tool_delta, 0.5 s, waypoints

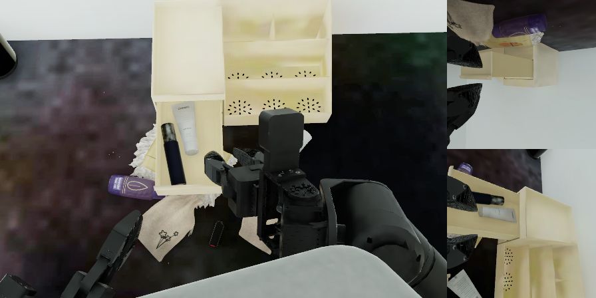R 3 714 248, -33 71 62, 94 25 21, 34. L -148 769 152, 48 2 88, 1 -100 1, 23. Camera 883, 0 94 34, 100 0 0

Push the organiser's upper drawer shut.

R510594448487517500499 L431505566499500499501
